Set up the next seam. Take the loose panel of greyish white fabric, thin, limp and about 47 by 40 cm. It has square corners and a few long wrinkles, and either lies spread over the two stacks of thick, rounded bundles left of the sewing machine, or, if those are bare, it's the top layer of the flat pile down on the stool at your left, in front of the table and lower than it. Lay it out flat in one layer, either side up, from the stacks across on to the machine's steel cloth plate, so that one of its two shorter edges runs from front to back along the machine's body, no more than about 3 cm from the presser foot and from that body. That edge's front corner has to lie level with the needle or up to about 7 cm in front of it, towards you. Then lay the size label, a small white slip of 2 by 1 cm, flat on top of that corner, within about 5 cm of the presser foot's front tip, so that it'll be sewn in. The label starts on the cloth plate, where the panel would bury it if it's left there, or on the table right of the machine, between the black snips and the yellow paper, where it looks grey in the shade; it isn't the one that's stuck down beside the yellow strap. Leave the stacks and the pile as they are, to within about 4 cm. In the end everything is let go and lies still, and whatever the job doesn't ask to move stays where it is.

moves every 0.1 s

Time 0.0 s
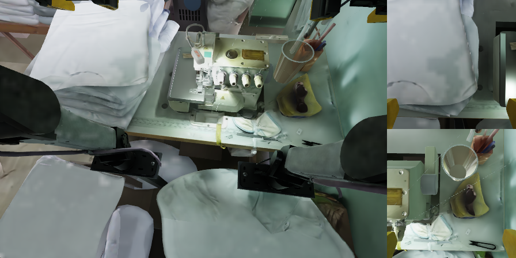C565 R570562341502588548600501493094 L438563356506589545600497492094

R503511495498495499491 L498509496499508501495
R506523489495491499491 L495517492498516502495
R508529485494486498488 L494522489498523503491
R507527485496483498492 L496520488500527503493
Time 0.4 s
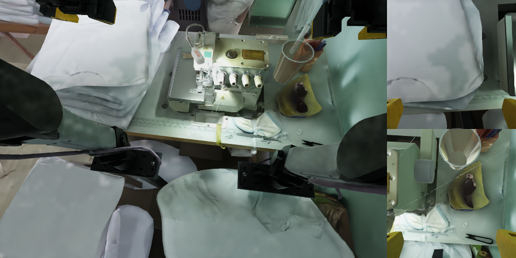C565 R573571337499592540600501499080 L435571353510592538598498481085

R506525485497481498487 L498518488502530502491
R505525485497481498491 L498518489502531502494
R505525486497480498487 L498518490502532502491
R505526486497480497491 L499519490502532502494
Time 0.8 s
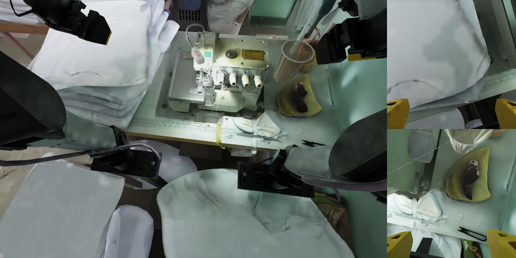C565 R575580331495594533599501513066 L433578349516593532591498459075

R506527486497480497487 L499520489502532502491
R506527486497480498491 L498521489501531502494
R507528486497481498488 L498522490500531501491
R507530487497480498492 L498523490499531501494
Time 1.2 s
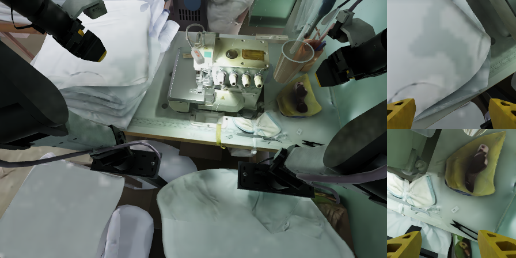C565 R578592325490597524595502531047 L430586345522595524574500433062

R506534488496481498487 L498524491499531501491
R506536489495481498491 L498523492500531501494
R507539489494481497492 L499522493500529501493
R508541488493481495500 L498522493500528501500
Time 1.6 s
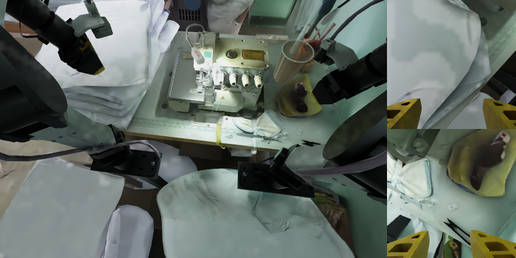C565 R580603322488598518589502546035 L429593342526595515555498417053

R506529490494485496500 L499516495500521501500
R506530491494486495500 L497515497501518502500
R508534493494486494500 L496515498502518502500
R506534491493487494500 L497515498501516502500
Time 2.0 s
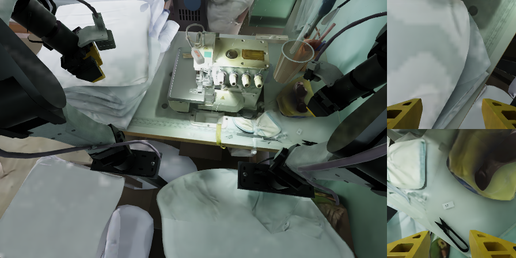C565 R582616320491599511580501560034 L429598340527596508536498407051

R505536490492486494500 L497515497500517502495
R506536491493486494500 L497515497501516502494
R503536491492486495500 L497515498501516502500
R501525493493489496500 L498511499501512501500
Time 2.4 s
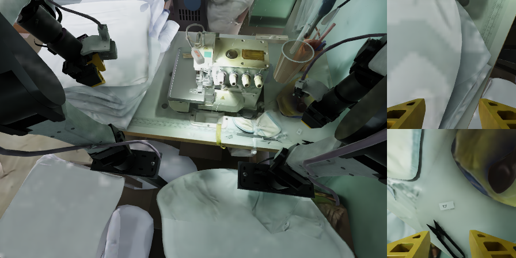C565 R583627317495600504574501567034 L428602339526596505523499403045

R501519495495490496500 L498509499500511501500
R502517497496491496500 L498509499500510501500
R501518496496491497500 L499509499500509501500
R501516496496492498500 L499508499500508501500
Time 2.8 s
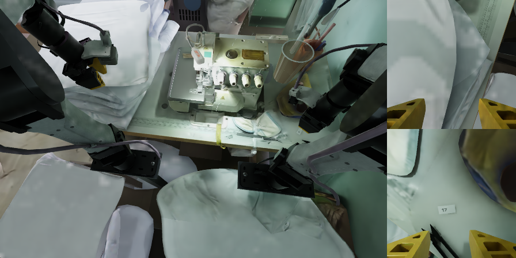C565 R584633316498600500568501573034 L427605339525597502514498401045

R501513497496493498500 L499507500501507500500
R500511498497494498500 L499506500501506500500
R500511498497494498500 L500506500500505500500
R500510498497495498500 L500506500500505500500
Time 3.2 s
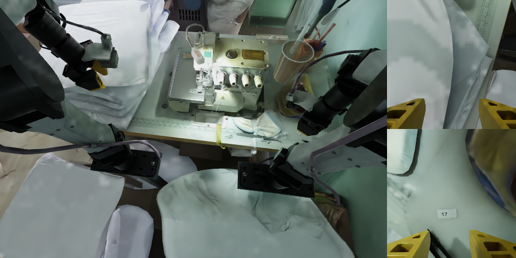C565 R584637315500600498565502576034 L427606338524597501509499400045

R500510498497495499500 L500506501500505500500
R500508498498496499500 L500505500500504500500
R499505499498496499500 L500504501
R499503499499497499500 L500503501
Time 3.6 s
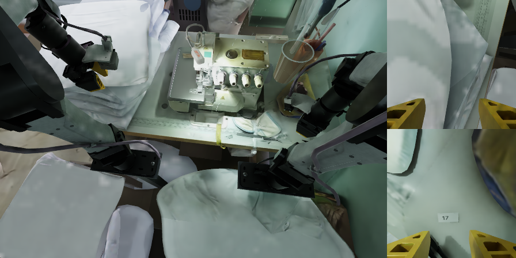C565 R584639315500600497563502578034 L427607338524597500506498400045

R500502500 L500503501
L500502501
L501502501
hold
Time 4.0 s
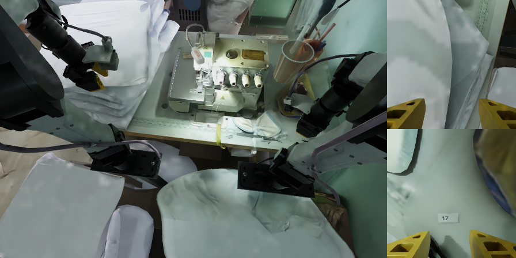C565 R584639315501600497562502579034 L427607338524597500505499400045

hold
hold
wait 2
L501507500
L501515500
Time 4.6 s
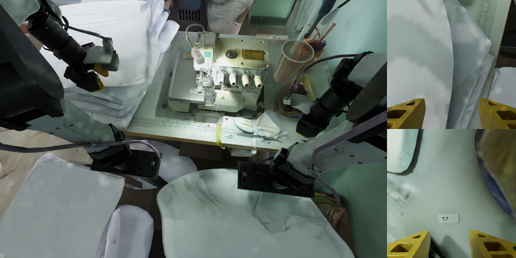C565 R584639315501600496561502579034 L426609339524597501505499400045

L502519499
L502518499
L502512499
R500504499 L502507499
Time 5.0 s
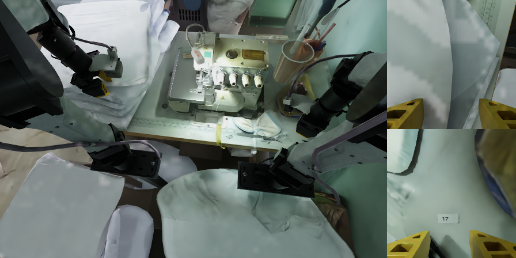C565 R584639315501600496561502579034 L427614338524597500505499400045

R500507498 L502504500
R499509497499500500500 L501503501
R500508497 L502502500501500499492
R501508498 L502500500501500499492
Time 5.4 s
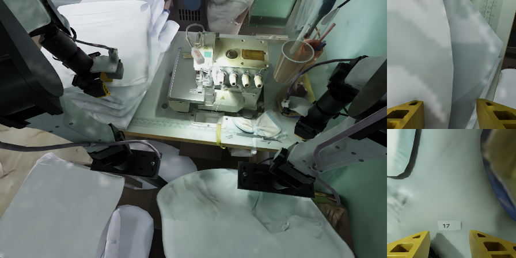C565 R584642314501600496561502579034 L427616339524597500505499400040

R501508498499499500500
R501506498
R500503498 L502499500500500499463
L501499500500500499463
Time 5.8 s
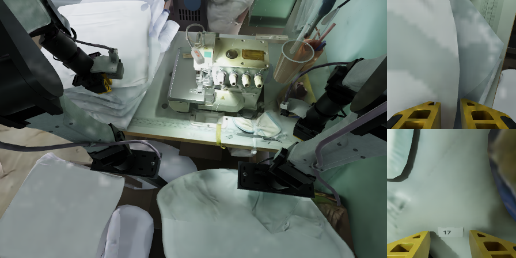C565 R584644314501600495560503580034 L427616339524597501505499400011

L501499500500500500487
L500499500500500500493
L500499500500500500493
L500499500500500500493
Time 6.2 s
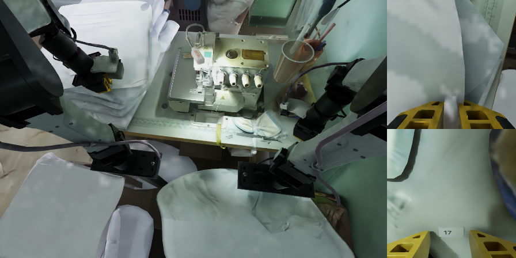C565 R584644314501600495560503580034 L427616339524597501505499400008

hold
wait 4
R501502500
hold
hold
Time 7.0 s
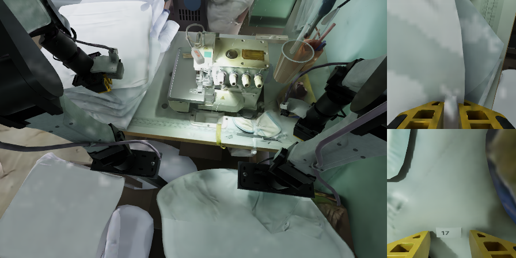C565 R584644314502600496560502580034 L427616339524597501505499400008

R500501498
R500507498
R500509499
R499505498
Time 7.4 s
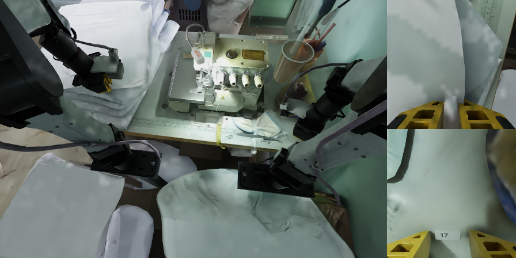C565 R585645315502600496560502580033 L427616339524597500505499400008

R498503498
R498501498499501501495
R498499498499501501495
R498498498499501501495
R499499499499501501495
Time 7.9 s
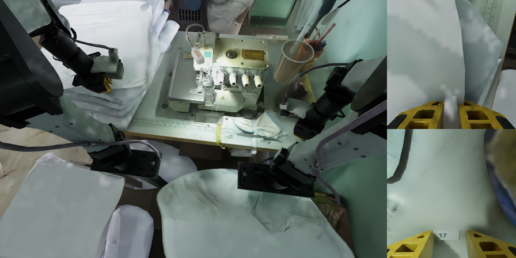C565 R585645315502600497560501580027 L427616339524597500505499400008

R499499499499501501495
R499499499499501501495
R499499499499501501495
R499499499499501501495
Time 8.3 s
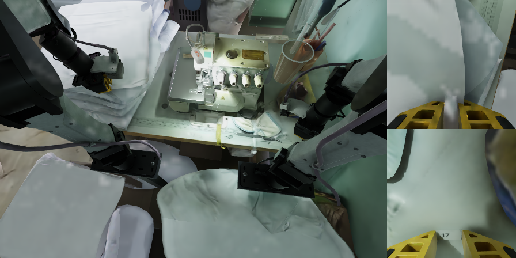C565 R584645314502600496560502580021 L427616339524597500505499400008

R500499499499501500495
R501499500500501500495
R501499501500501500509
hold
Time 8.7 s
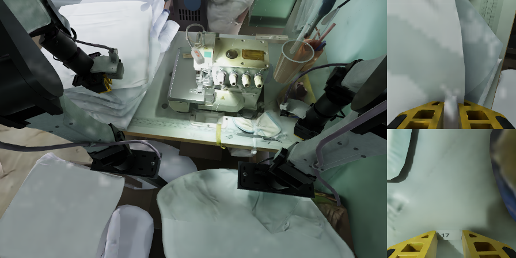C565 R584645314501600495560503580021 L427616339524597500505499400008

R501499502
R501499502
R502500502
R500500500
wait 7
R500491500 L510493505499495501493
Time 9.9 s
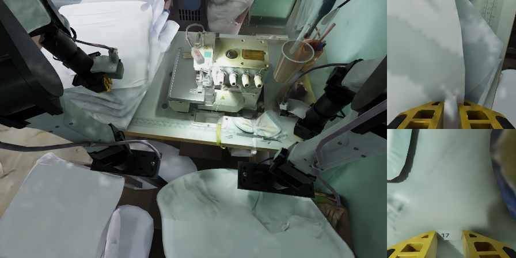C565 R584645314501600495560504580021 L427616339524597500505499400008

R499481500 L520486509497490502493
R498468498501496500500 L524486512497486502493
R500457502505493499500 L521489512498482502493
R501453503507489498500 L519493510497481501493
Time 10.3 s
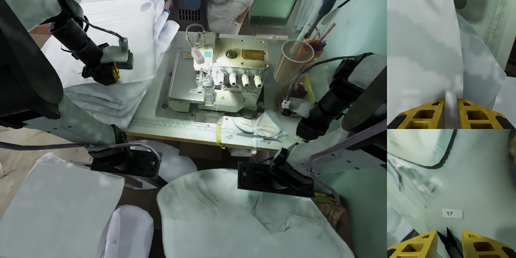C565 R581638310499600491559508580020 L434612342523597500511498401008

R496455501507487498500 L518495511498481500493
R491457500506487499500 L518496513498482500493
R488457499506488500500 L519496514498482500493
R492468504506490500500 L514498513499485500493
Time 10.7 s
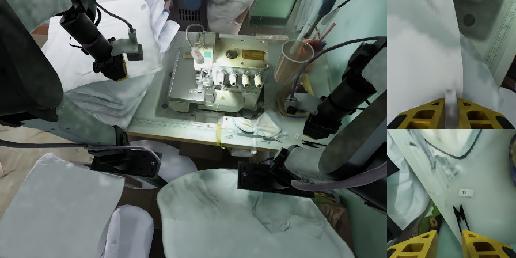C565 R578623306500600494551506586020 L441610346522597501526496403008

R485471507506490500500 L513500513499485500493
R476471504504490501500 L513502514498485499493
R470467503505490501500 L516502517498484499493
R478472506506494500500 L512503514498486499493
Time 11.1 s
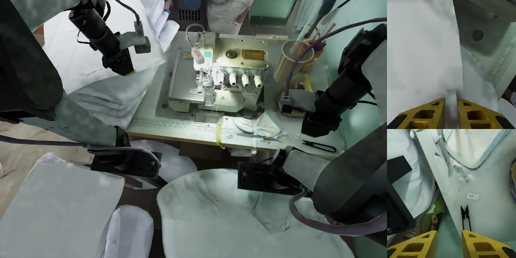C565 R571615304500600494540505592020 L446609350522597504536496407008

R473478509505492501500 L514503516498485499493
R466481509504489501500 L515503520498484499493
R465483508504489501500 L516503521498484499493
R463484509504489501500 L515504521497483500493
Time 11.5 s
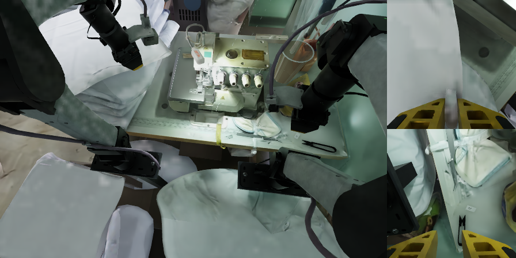C565 R561610305501600495525504597020 L451608355522597506547495412008

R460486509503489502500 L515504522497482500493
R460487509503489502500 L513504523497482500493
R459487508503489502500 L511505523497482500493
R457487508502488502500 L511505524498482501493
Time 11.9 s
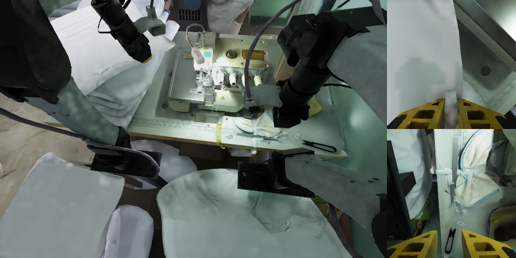C565 R548607307502600499507501600020 L456608362523597508559493420008

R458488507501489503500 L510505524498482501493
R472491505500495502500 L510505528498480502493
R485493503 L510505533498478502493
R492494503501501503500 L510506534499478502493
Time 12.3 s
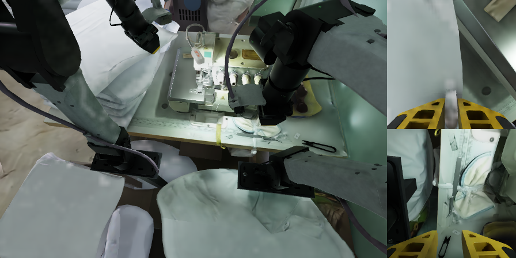C565 R541607308503600497500503600020 L461607371522597511571492430008

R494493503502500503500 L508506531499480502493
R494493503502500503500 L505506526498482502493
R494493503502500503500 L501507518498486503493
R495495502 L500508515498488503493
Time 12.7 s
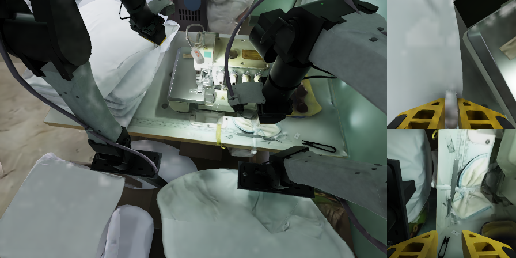C565 R540606309502600498501502600020 L464607378520597514580491441008

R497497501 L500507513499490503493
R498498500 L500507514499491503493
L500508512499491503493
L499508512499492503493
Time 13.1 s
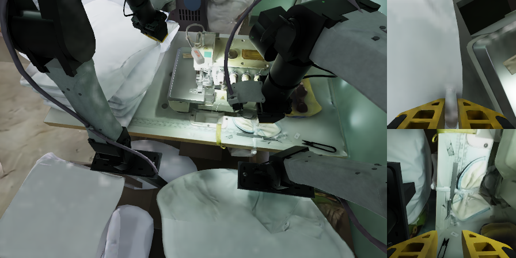C565 R539605309500600498500502600020 L465607381519597515584491447008

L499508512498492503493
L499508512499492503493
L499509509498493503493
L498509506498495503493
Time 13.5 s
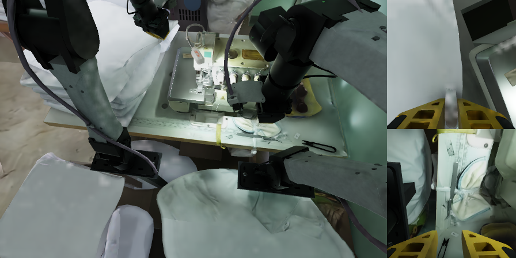C565 R539605309500600498500502600020 L466607384519597516587491451008

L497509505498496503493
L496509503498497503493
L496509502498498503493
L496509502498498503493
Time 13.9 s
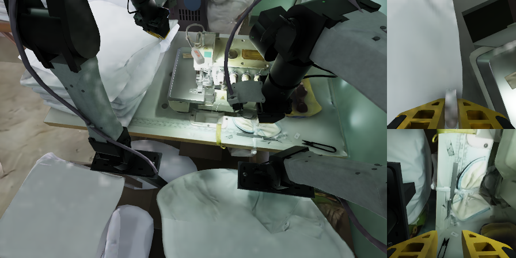C565 R539605309500600498500502600020 L466607385519597516587491452008

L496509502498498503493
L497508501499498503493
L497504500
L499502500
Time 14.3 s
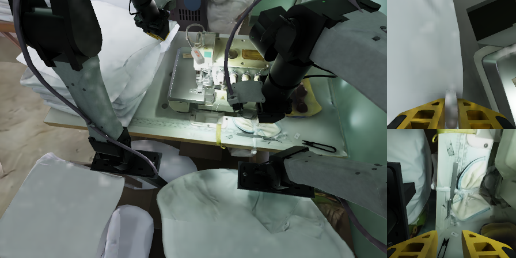C565 R539605309500600498500502600020 L466609385516598515588493454008

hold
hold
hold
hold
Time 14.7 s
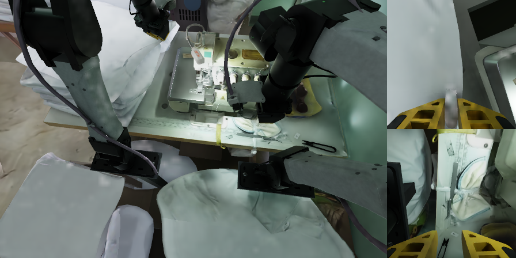C565 R539605309500600498500502600020 L465609385515598516588493454008

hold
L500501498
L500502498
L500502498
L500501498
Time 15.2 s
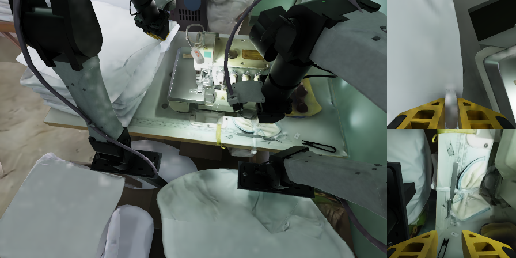C565 R539605309500600498500502600020 L465609385515598516589493454008

hold
hold
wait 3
R515505500500504499514 L508499506499497499493
R529510500500509499505 L517499512499494498493
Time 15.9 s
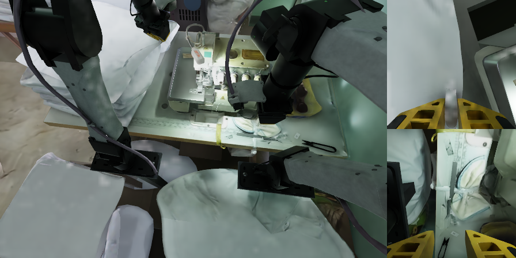C565 R541605309500600499504501600028 L466609385515598515589493454008

R540516499499513499500 L524499518498492498493
R530517495497507498500 L518498515499493498493
R530519495497506498500 L517496517499491498493
R534520495497508499500 L518495519500490498493
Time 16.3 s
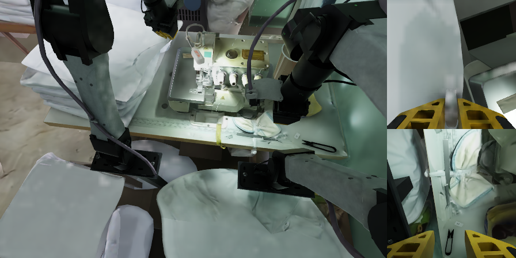C565 R551607310500600500518500598026 L473610389516598514591491460008

R542522494496511499500 L523495523500489497493
R529519493496505499500 L516497516499491498493
R528521493496505499507 L517498515499490498493
R531526493495509499507 L520497516499489498493
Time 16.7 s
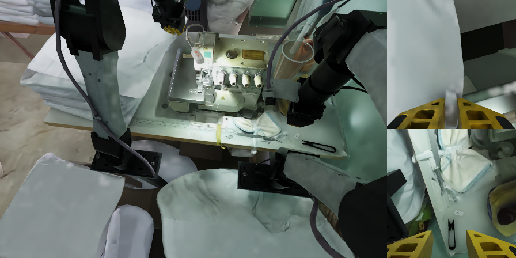C565 R562611311501600503530497595030 L479610393517598514594488468008

R532526492495511500500 L522497517499489498493
R529533491494511500500 L526501516500487499493
R528539492494511500500 L528504516501485501493
R519534490494508500500 L521504513501487502493
